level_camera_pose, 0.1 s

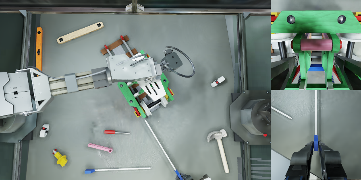R 165 794 -211, -14 96 22, 86 1 52, 9. L 33 739 117, 1 100 1, 53 0 -85, 66. Camera 845, 1 99 13, 100 -1 0
R541699197486596522586501552009 L508685279501600501553500415066

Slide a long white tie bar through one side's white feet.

R541698197486596522586501552000 L508686279500600501553501415067
